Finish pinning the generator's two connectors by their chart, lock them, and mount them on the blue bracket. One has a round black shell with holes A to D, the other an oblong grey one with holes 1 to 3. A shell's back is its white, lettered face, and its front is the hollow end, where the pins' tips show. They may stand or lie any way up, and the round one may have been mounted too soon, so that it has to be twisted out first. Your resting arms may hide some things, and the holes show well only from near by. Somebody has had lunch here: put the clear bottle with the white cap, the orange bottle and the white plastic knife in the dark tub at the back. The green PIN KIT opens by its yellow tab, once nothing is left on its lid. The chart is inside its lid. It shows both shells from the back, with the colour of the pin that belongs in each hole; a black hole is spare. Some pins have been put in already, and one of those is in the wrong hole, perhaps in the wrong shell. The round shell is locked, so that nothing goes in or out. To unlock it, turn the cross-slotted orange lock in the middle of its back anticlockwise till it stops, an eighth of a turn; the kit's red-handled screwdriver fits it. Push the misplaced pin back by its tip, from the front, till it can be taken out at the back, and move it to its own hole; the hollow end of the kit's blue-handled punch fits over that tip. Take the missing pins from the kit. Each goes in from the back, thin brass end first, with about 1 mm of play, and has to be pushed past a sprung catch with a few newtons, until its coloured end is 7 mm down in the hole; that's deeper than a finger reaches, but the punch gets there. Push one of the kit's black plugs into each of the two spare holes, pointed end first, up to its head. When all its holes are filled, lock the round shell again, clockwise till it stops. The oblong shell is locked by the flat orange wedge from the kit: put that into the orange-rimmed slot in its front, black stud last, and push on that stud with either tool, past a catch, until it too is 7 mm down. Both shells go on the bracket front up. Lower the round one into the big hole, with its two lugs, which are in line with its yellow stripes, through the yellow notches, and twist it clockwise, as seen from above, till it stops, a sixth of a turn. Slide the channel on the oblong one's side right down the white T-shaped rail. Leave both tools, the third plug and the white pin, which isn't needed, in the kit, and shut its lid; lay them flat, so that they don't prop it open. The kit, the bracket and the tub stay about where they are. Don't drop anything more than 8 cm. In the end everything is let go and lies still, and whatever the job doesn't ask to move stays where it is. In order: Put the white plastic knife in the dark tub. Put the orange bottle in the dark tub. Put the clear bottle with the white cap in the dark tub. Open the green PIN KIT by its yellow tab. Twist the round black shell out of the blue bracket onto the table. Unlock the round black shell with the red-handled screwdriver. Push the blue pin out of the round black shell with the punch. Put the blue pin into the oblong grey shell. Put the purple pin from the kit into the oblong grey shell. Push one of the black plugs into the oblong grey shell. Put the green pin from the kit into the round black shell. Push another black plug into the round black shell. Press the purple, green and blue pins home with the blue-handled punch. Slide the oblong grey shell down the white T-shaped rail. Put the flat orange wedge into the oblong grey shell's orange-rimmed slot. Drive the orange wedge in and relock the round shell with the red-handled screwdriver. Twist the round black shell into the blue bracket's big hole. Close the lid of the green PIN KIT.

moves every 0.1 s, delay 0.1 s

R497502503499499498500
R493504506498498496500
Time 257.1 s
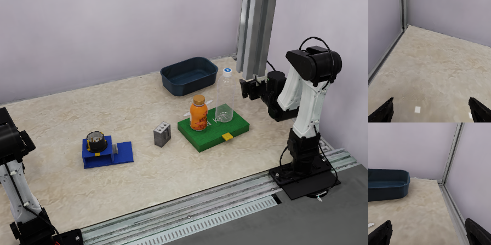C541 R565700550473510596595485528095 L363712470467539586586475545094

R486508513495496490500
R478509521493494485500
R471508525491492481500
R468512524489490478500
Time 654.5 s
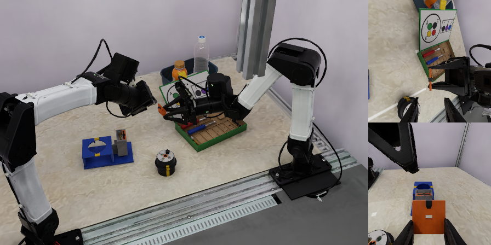C541 R485693484401512489488494599039 L478678478543567560581442507032

L498501499
hold
hold
L498501499
L499501499
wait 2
L500503501
L502506503
L505512509499500500500
L508517514498499500500
L508518514
L508516515
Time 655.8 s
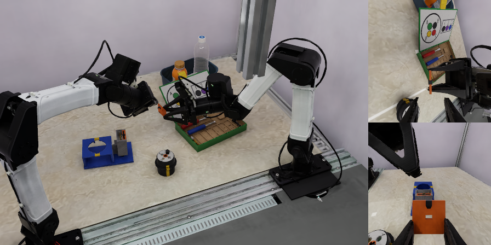C541 R485693484401512489488494599039 L479681479543568559581442508032

L507508514
L508503515
L508502514
L506500513
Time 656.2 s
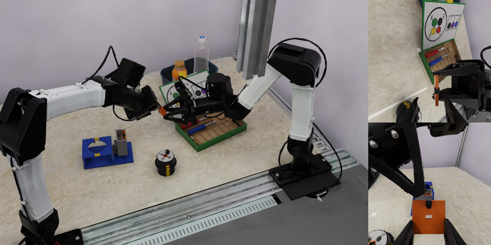C541 R485693484401512489488494599039 L480686481542570558582443510032

L506500512
L506500511
L506500512
L505501511
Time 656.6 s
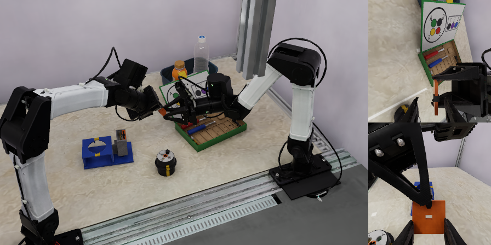C541 R485693484401512489488494599039 L481688483542570558581443509032

L505500510
L504498508
L503497507
L502496507
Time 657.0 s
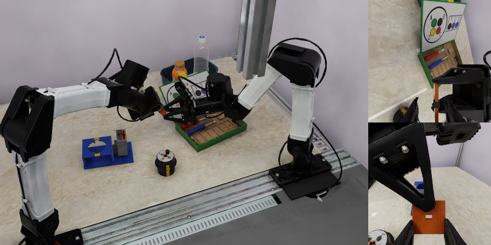C541 R485693484401512489488494599039 L482689484542570558581443509032

L502497506
L502497506
L502497506
L501499504
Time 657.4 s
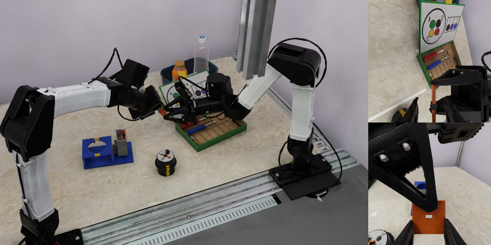C541 R485693484401512489488494599039 L483688485543569559581442509032

L500500502
L499501500499500500468
L499501500499500500468
L499501500499500500482
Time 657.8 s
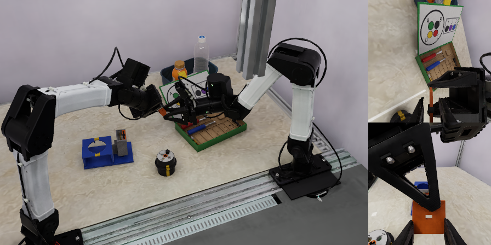C541 R485693484401512489488494599039 L483688486543568559581442509012

L500500499499500500494
L501500499499501500494
L501500499499500500494
hold
hold
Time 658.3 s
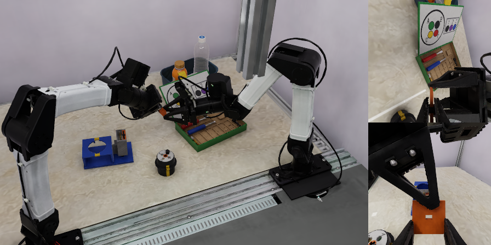C541 R485693484401512489488494599039 L483688486543569559581442509006

hold
hold
R500500500501500500524
R500500500501500500524
R500500500501500500523
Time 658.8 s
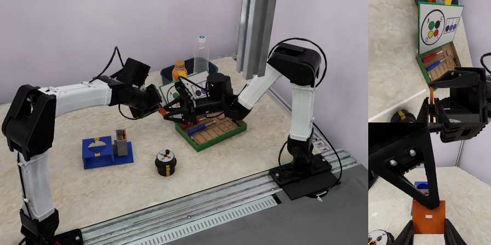C541 R485693484401512489488494599050 L483688486543569559581442509006

R500500500
L498502500
L498502500
L498502500
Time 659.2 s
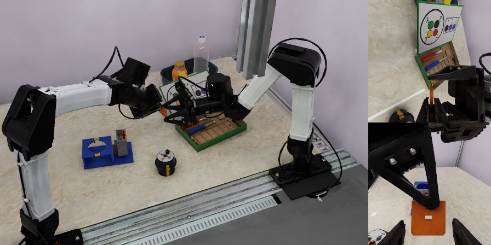C541 R485693484401512489488494599062 L484687486543569559580441510006

L499502500
L499502499
R504499501
R508498502 L499502499
R517497503 L499502500
R525499503 L499501500
R526503501
R522505498
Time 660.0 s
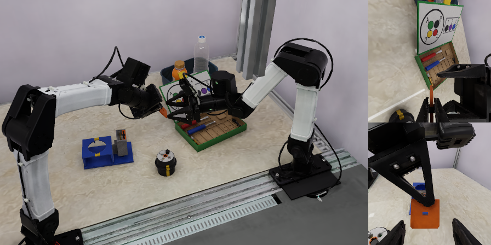C541 R489690486401511491490492599062 L484687486543569559580441510006

R513507496498497498500 L495503499500500503494
R508509495498497498500 L491504499499499506494
R501511495498497497500 L480507498498497513494
R496513495498496496500 L470509497496495519494
